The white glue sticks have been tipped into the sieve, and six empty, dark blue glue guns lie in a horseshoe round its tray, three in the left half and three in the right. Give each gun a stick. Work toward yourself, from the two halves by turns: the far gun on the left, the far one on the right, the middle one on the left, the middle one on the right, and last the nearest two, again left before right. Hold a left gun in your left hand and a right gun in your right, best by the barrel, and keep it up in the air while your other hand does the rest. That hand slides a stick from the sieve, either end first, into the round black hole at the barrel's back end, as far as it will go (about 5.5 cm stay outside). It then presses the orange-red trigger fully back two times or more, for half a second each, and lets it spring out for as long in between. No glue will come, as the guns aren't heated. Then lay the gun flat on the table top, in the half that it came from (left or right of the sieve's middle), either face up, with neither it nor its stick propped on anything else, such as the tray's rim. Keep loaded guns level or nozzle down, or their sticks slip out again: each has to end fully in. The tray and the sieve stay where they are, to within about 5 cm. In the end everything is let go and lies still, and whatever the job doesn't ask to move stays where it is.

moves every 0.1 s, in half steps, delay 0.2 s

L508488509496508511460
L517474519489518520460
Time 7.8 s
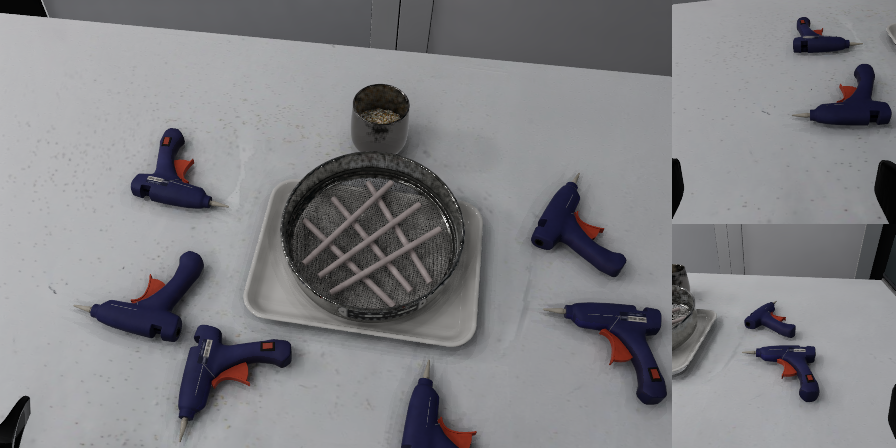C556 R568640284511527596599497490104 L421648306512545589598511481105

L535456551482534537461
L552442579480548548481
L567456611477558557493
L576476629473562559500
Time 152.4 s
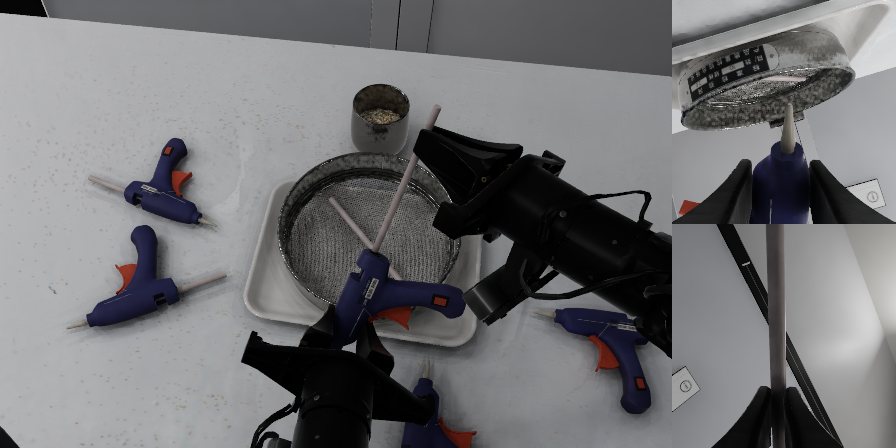C556 R515611344427506568437457436006 L502653323509543590407471523029

R497508492
R497508492
R496506490
R496506490
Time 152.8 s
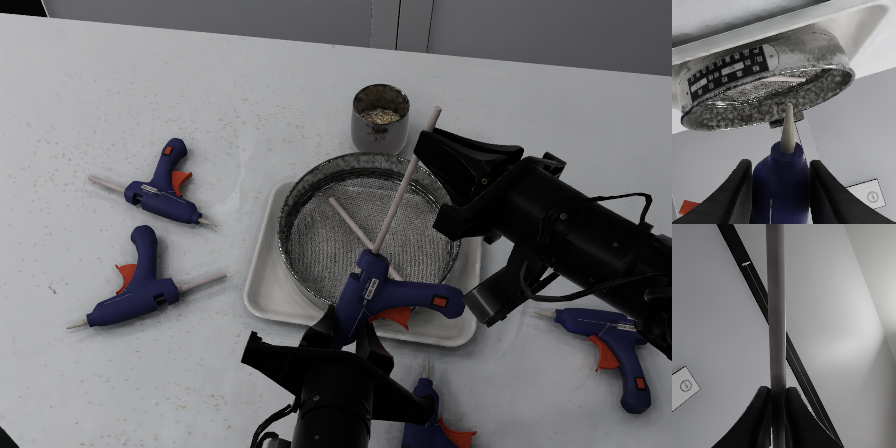C556 R515611343427505568437457436006 L502653323508543590407471523029

R496506490
R496506490
R497506492
R497508492
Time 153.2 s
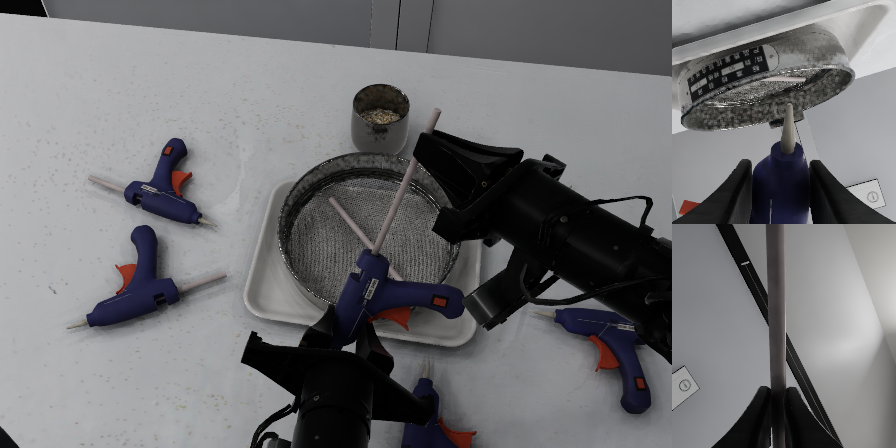C556 R515610342427505568437457436006 L502653323508543590407471523029

R497506492
R497506492
R498510498492498501495
R499512504487496504495
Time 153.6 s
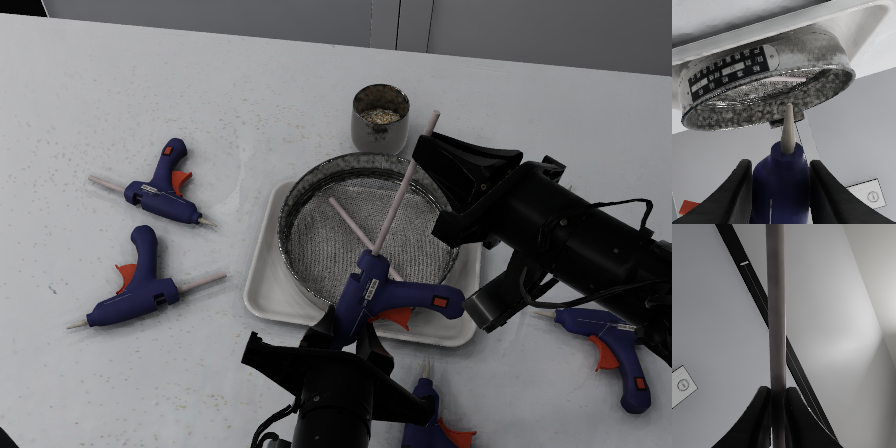C556 R515610342427505568437458435006 L502653323509543590407471523029

R501520516477494508495
R504526526469492511495
R503524520475494510495
R502516510485496507495
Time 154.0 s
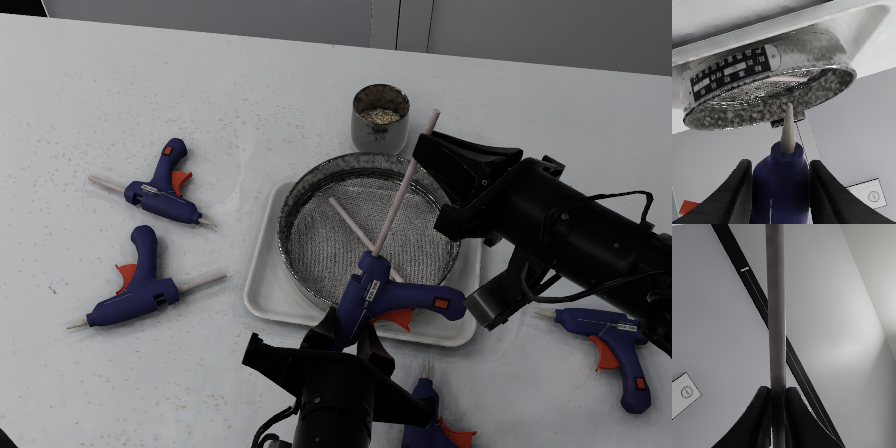C556 R515611344426509566439451438006 L502653323509543590407471523029

R501512504492498503495
R500508502
R500508502
R500508502
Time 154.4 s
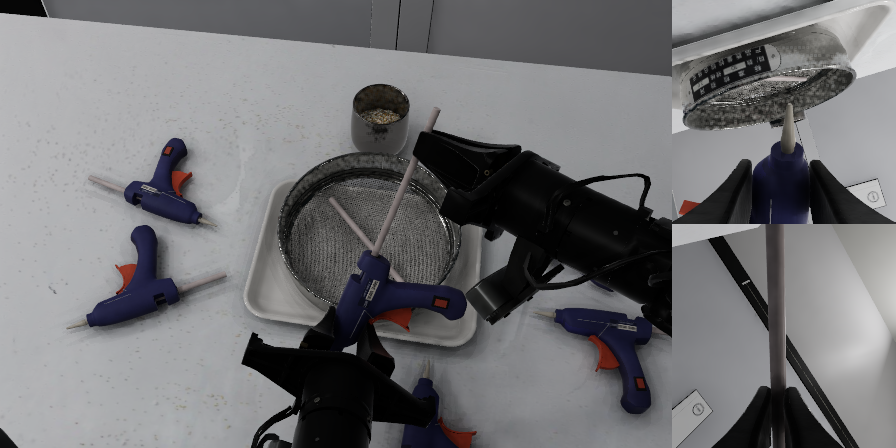C556 R515613345425510565440447440006 L502653323509543590407471523029

R500506502
R500504502
hold
hold
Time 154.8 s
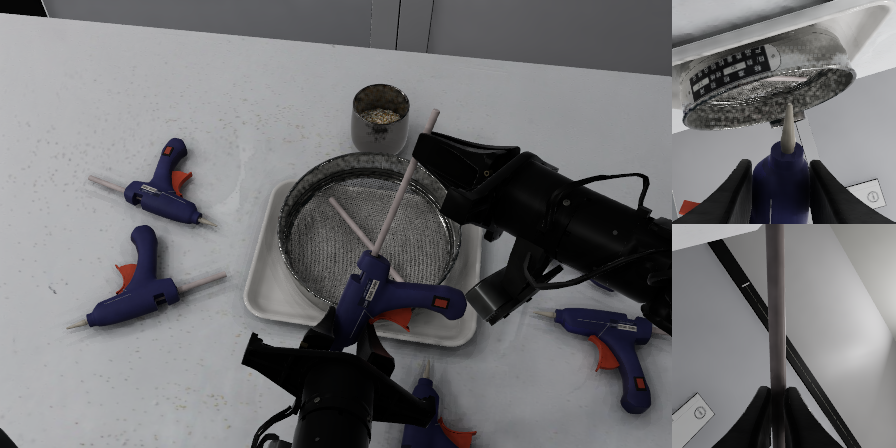C556 R515613345424511565441445440006 L502653323509543590407471523029

hold
R500508510490496502495
R497516519480492501495
R496524523472490503495
R494530523468488501495
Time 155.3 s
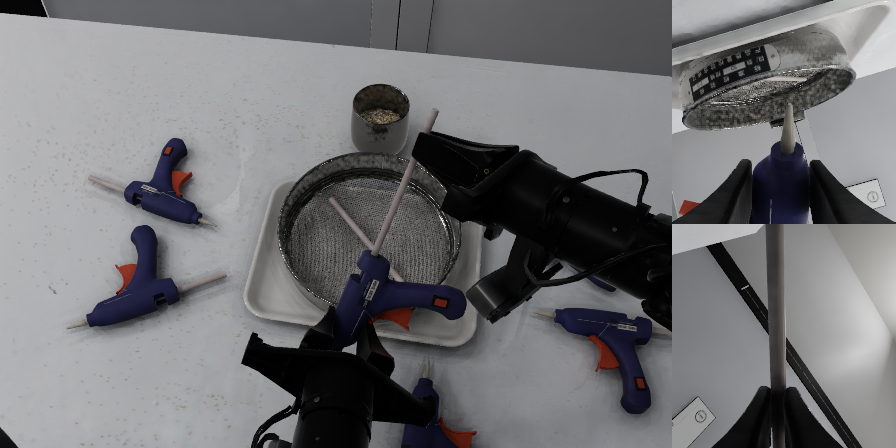C556 R515614346423513562443442441006 L502653323509543590407471523029

R494530511476492500495
R494530501484494499495
R494530489490498502495
R491532483494500503495
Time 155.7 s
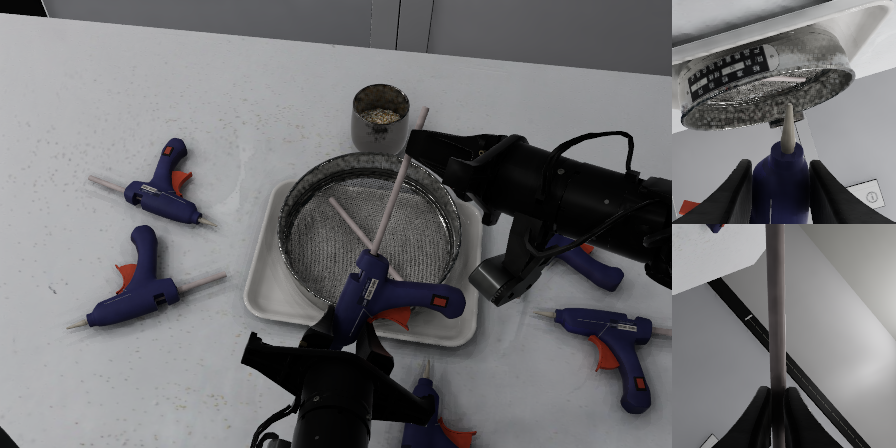C556 R514618349420520556447434447006 L502653323509543590407471523029

R485546472495502505495
R482550466495502505495
R482548462499504504495
R479550459
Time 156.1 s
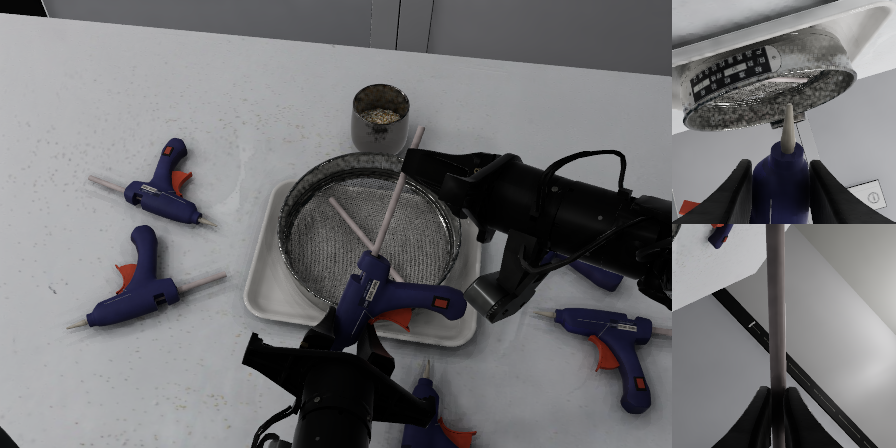C556 R513622346420519556448431449006 L502653323509544590407471523029

R477552457502502500495 L500496502
R477546459 L500496502
R480536467504502499495 L500496502
R485526472506504499495
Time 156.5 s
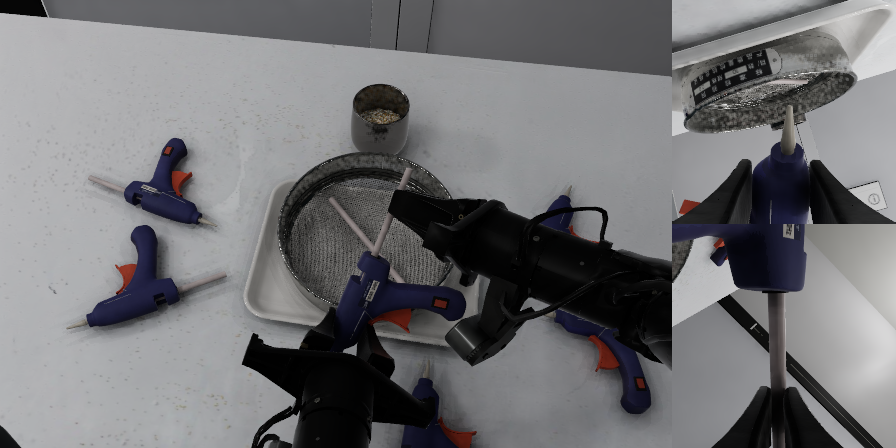C556 R510630340420518557449430450006 L502653323509544590407471523029

R491516481
R494508489
R497504492
R497504492
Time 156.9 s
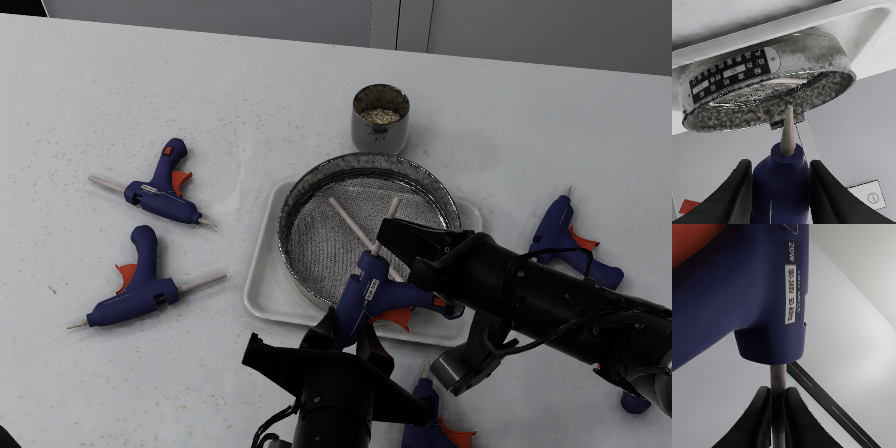C556 R509633338421517559448430450006 L502653323508543590407471523029

R497506492
R497506492
R497506492
R497506494
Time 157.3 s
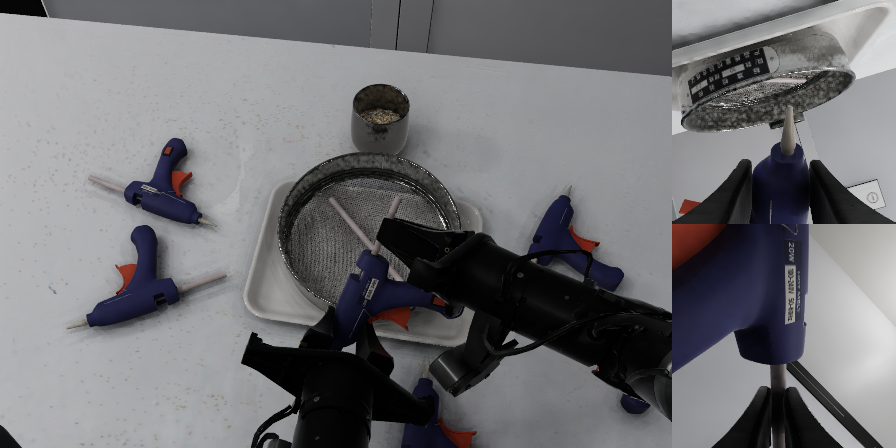C556 R509633338421516559448431450006 L502653323508543590407471523029

R499506496
R500506498
R500506498
R500506498
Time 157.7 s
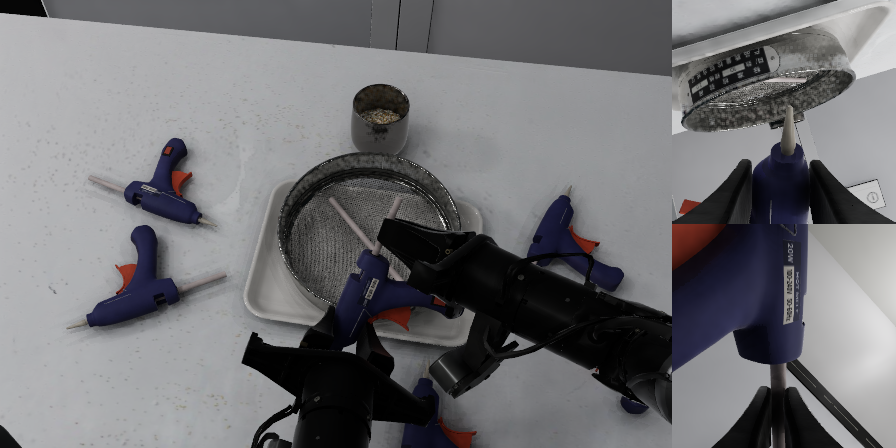C556 R509633337421516560448431450006 L502653323509543590407471523029

R500506498
R500504498
R498504498
R500504498
R500504498
R500504498
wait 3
R500502500498500500521
R500502500498500500521
R500500500500500500515
R503490508 L496502499
R504490510 L496502499
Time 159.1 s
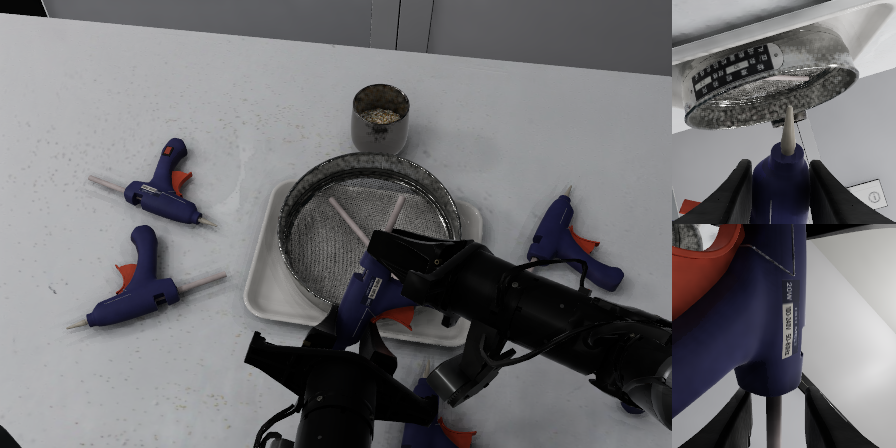C556 R508635336421519558447432450025 L503653323509543590407471524029

R503490508 L496502499
R503490508 L494502501
R527478502 L496502501
R548466496 L496502501
R554462485481508517540 L480498511491506510490
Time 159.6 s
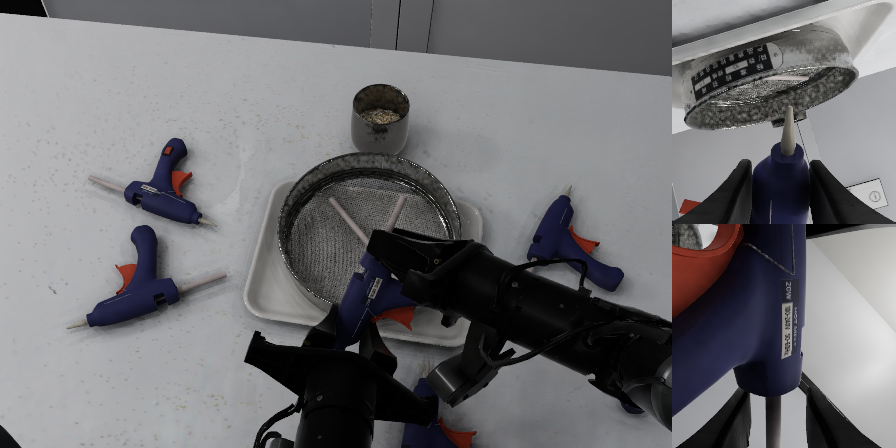C556 R509634336421518559447432450025 L503653323509543590407471523029

R546464470459512533540 L463496524485514519490
R524480464437518551536 L448496543474524525490
R508492462427522559516 L442500552465528524490
R502504461421526562506 L458504537470530517490
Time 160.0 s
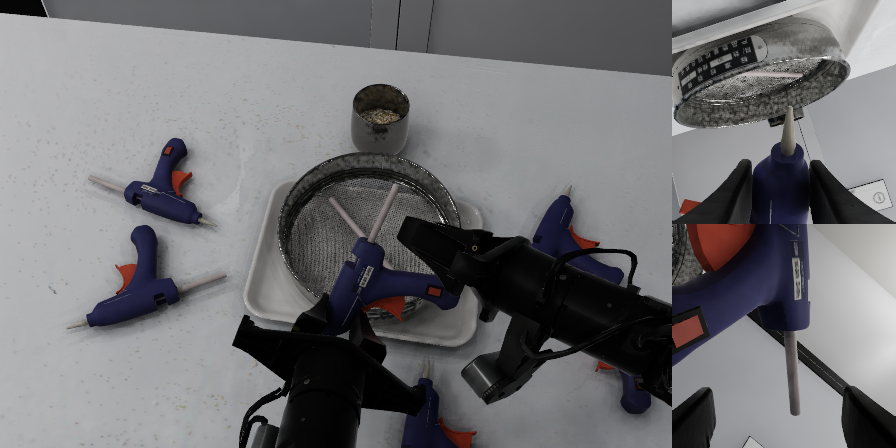C556 R517630334423518562454418467070 L498649327511548587410468529029

R504506461419528564500 L475504520478530512490
R505518467417528564500 L494510503487520506490
R501526471417526564500 L503512495490512504490
R497534480419524564500 L505514493494506501490
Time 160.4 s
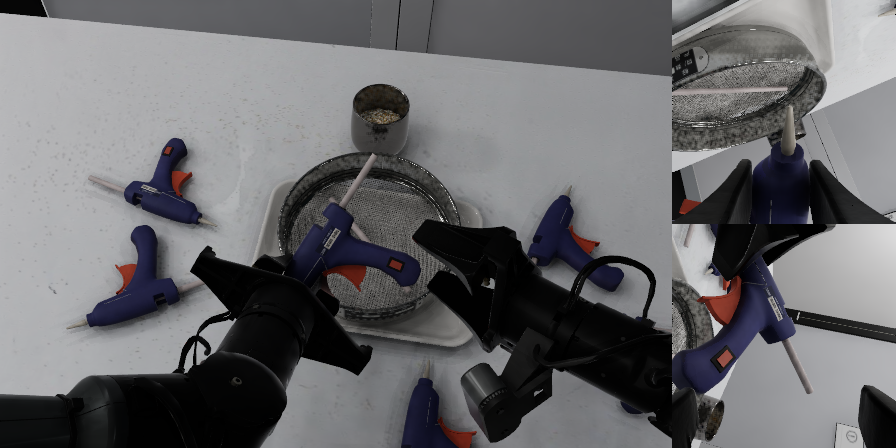C556 R518631329426521565484402513075 L491647333518558579417465544029

R492538487419520564500 L503514493494504501490
R484540499429516558500 L503512493494504499490
R476540504437514551500 L503510495494504499490
R470526513461508533500 L503510495
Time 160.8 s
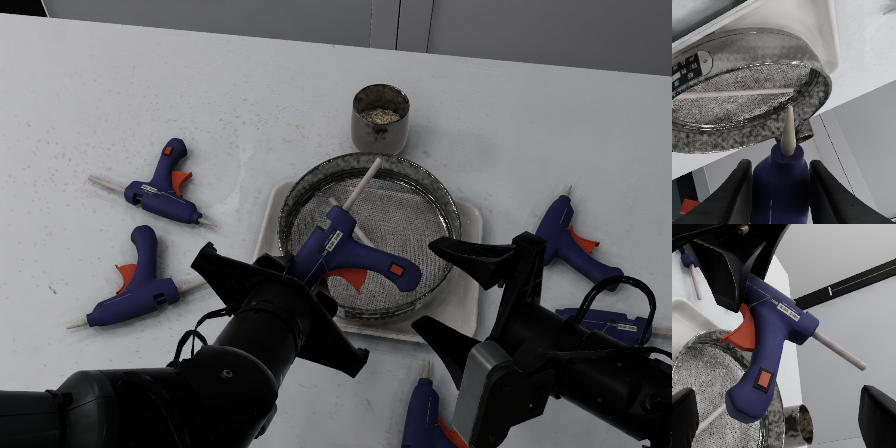C556 R518638327428525564520418553075 L491648333519559578418465546029

R467514520481504519500 L501506496
R477502518495500509500 L500504498
R486498512
R495496507
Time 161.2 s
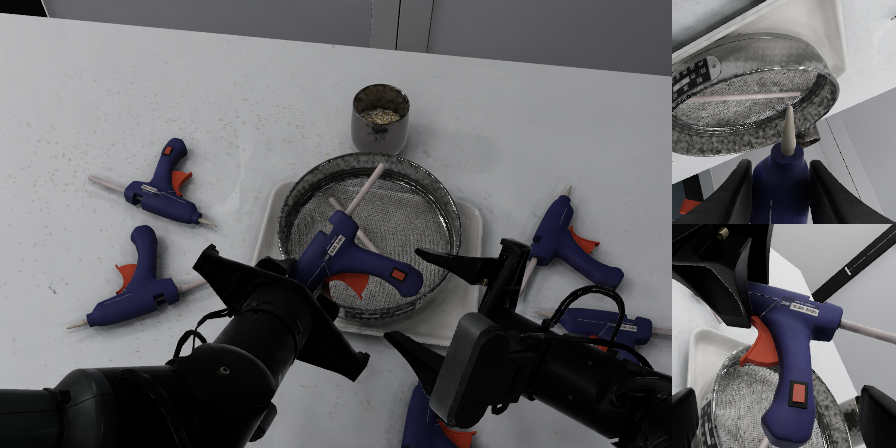C556 R514642329427526563532432565075 L492649332520561577419467547029

R497494505
R496494503
R496494503
R496494503
R496494503
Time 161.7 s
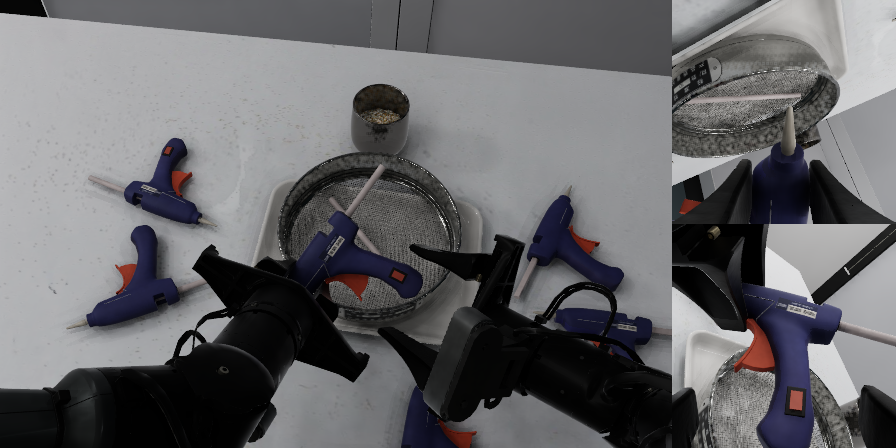C556 R514643330427525563532432565075 L492649332520561577419467548029

R498496500
hold
hold
R481504517498500502500
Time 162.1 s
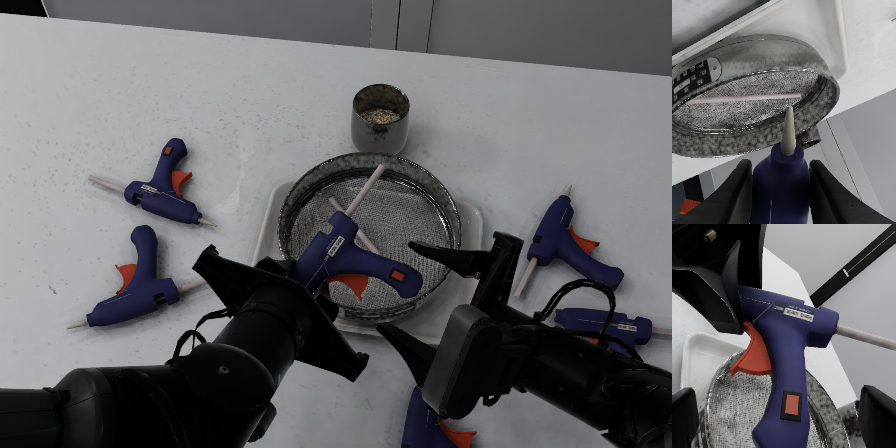C556 R514642330426525563532431565075 L492649332520561577419467547029

R461510535497500507500
R454514542497500505500
R460516537
R478512524498502498460
R494510513498504498460
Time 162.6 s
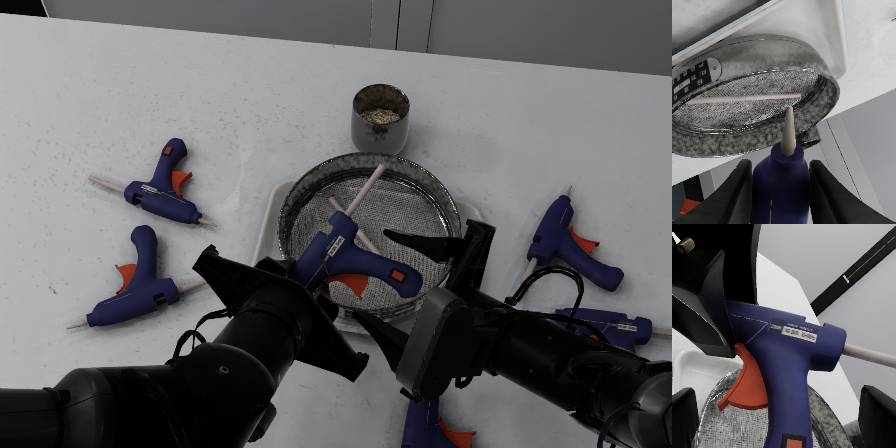C556 R506643335424523562534433566075 L492649332520561577419467547029

R501506506498504498462
R507500507500504498482
R504504501500502498493
R504506501499500496495
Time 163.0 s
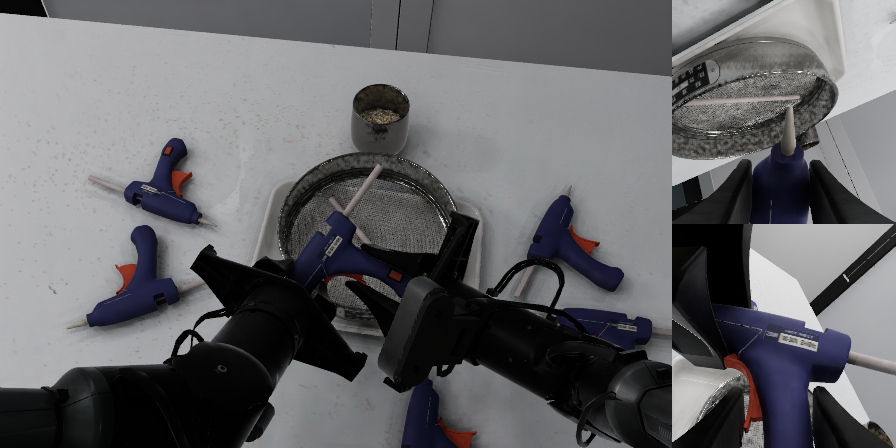C556 R505644337425522562535434566029 L491649333519561577418467547029

R504506501499500496495
R504506501499500496495
R504506501500500498505
R504506501
R504504499
R504504499
R502504500
R502504502
R502504502500502498540
R502504500500502498540
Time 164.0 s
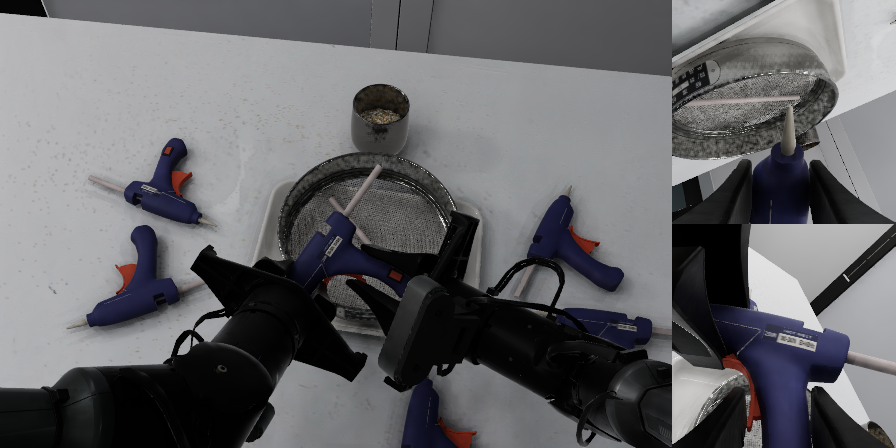C556 R505644337425523562535434566029 L491649333519561576418467547029

R500500498500500500530
R495494497501500504510
R495494497
R495494497
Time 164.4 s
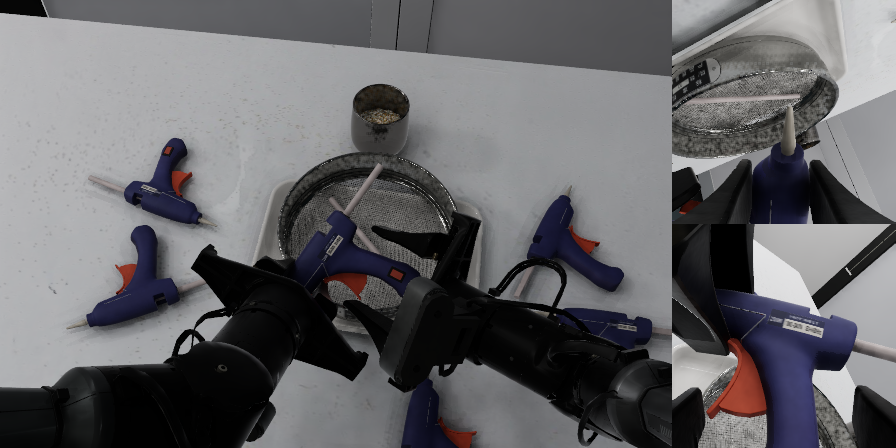C556 R506645338426525563533433566071 L491649333520561577418467547029

R495494497
R495494497
R496496499
R496498499
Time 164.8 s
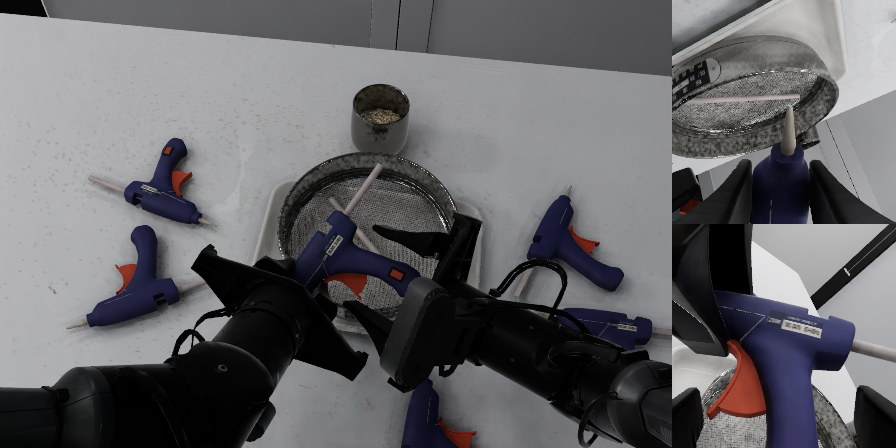C556 R506645337426524563535433566071 L491649333520561577418467547029

hold
hold
hold
hold
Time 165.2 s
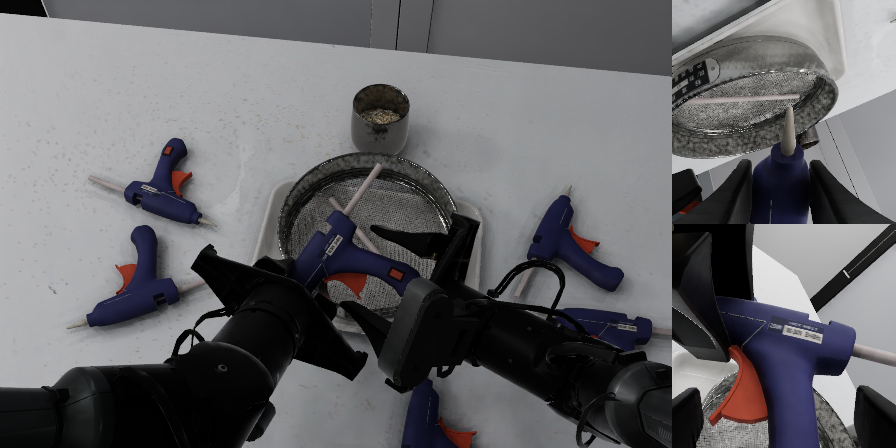C556 R505645337426524563535433566071 L491649333519561577418467547029

R500498500500498500460
R500498500500498500460
R500500500500500500466
R500498502500500500486
R497502496498498498494
